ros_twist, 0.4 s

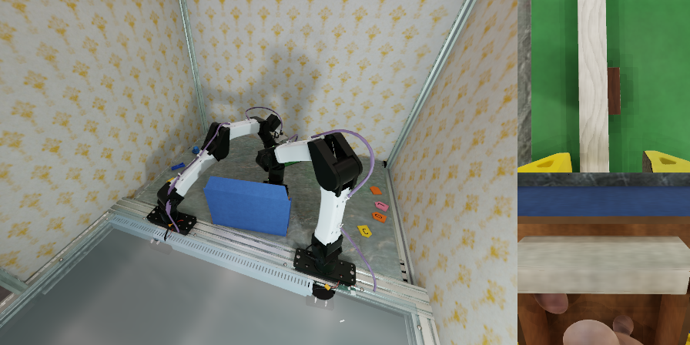R 171 -79 68, -5 0 -100, 13 -99 -1, 53. L 544 7 51, 34 -34 -88, -69 -72 1, 32. Camera -395 -209 710, 73 25 -64, 32 -95 0

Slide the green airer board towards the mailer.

right_twist: {linear: {x: -0.002, y: -0.001, z: -0.040}, angular: {x: -0.01, y: -0.01, z: 0.00}}
right_gripper: {position: 0.048}
left_twist: {linear: {x: -0.001, y: 0.000, z: -0.024}, angular: {x: 0.00, y: 0.00, z: 0.00}}
left_gripper: {position: 0.033}
